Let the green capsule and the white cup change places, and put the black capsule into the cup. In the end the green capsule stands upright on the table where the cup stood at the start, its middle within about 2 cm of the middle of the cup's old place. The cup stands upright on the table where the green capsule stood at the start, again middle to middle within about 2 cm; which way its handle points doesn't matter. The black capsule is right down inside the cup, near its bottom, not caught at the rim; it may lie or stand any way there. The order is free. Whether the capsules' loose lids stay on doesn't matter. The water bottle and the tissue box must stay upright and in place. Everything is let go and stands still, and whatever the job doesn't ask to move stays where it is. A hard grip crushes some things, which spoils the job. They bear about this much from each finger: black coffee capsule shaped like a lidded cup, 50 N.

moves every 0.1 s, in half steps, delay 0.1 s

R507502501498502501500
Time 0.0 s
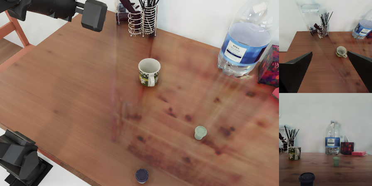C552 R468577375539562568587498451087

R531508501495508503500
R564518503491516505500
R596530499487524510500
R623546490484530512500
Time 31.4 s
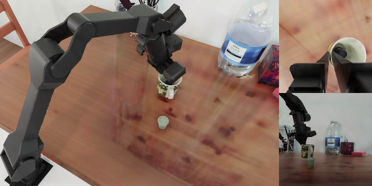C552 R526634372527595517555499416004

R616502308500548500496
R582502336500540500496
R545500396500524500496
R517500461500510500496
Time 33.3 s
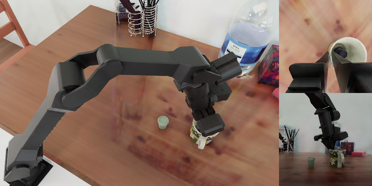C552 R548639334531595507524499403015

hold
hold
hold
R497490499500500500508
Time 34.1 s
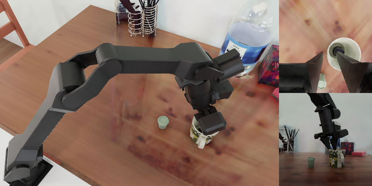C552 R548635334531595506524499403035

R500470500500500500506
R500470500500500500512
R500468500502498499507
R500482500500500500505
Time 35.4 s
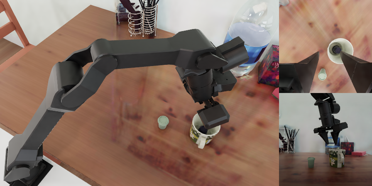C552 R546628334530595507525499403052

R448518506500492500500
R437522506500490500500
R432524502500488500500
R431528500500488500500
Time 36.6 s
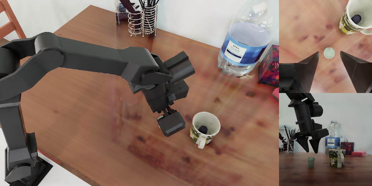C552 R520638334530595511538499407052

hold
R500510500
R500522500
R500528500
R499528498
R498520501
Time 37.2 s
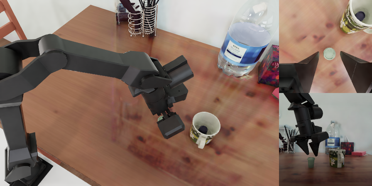C552 R520641334530595511538499407052

R498518501
R499518498
R499520498
R499514498
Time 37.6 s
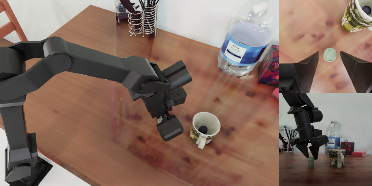C552 R520645334530595511538499407052

R498508501500498500495
R499510498500500500495
R498510501500500500490
R500506500500500500490
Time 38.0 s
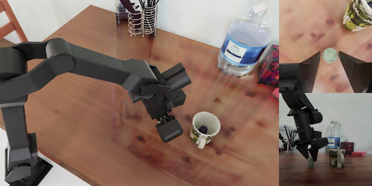C552 R520646334530595512538499408043

R500502500500500500490
R499502498498500501490
R497502499499500503495
R499502498500500500490
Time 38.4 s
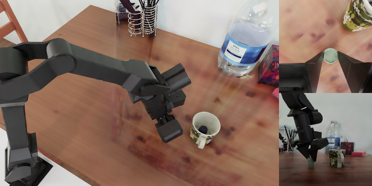C552 R520647334530595512538499408033

R501490502500500500495
R499478498500500500495
R500470500500500500495
R500468500500500500505
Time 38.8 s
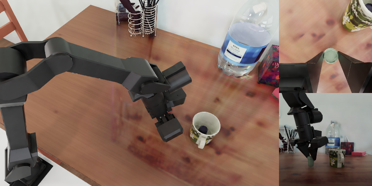C552 R520644334530595512538499408032

R502480499
R501492502
hold
hold
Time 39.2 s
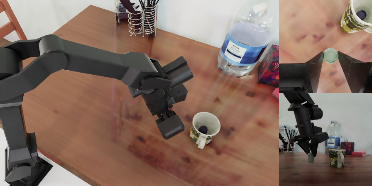C552 R520641334530595512538499408032

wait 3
R502500520500494500500
R503498579500480500500
R494498651500464500500
R475500698500454500500
R452506707500452500500
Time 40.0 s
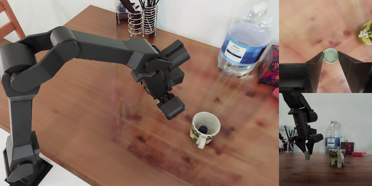C552 R520641354527595516553499415032

R440508681500458500500
R453506616500472500500
R479502549500488500500
R498502508
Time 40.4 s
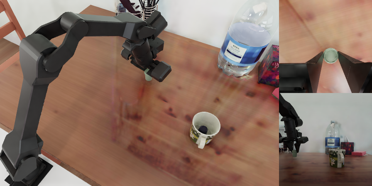C552 R510643385522595523573499432032

hold
hold
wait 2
R500508500
R500514500
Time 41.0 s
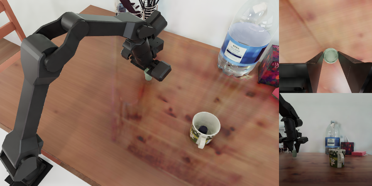C552 R510643385522595523573499432032

R500518500
R500514500
R500510500
R499510498
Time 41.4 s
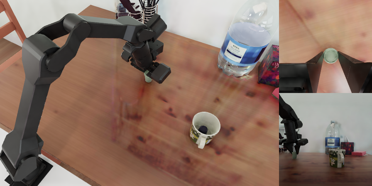C552 R510646385522595523573499432032

R499508498500500500514
R500504500500500500514
R498504501501500502509
hold
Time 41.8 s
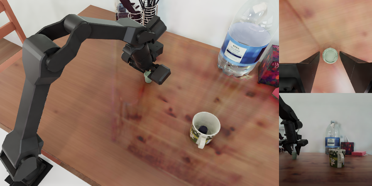C552 R510647385522595523573499432046

R500488500500500500512
R497478499500500500511
R498470501500500500514
R501468502500500500508
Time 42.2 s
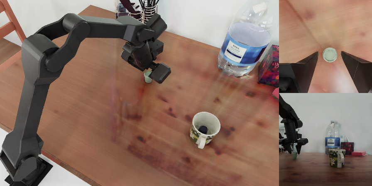C552 R510645385522595523573499431058

R501480502500500500506
R502494499
hold
hold
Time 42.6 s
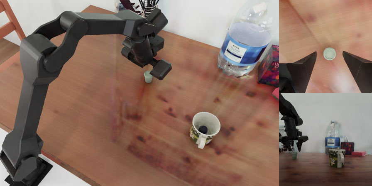C552 R510641385522595523573499432064

hold
R495474496
R481418483
R468374468
R471390468
R483448482
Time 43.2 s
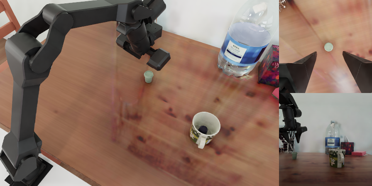C552 R506625382522595523573499432064

R495492496
hold
hold
hold
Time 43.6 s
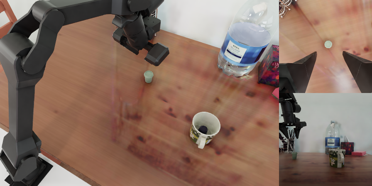C552 R505621380522595523573499432064

hold
hold
hold
hold
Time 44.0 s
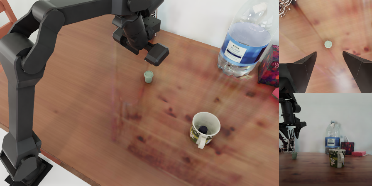C552 R505621380522595523573499432064

hold
hold
hold
hold
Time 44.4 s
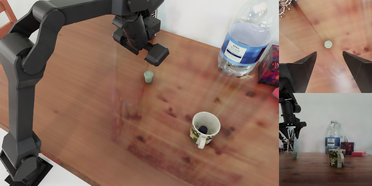C552 R505621380522595523573499432064

hold
hold
hold
hold
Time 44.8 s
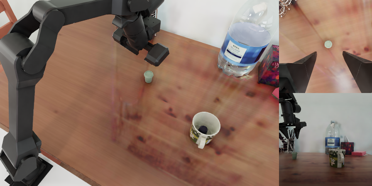C552 R505621380522595523573499432064

done
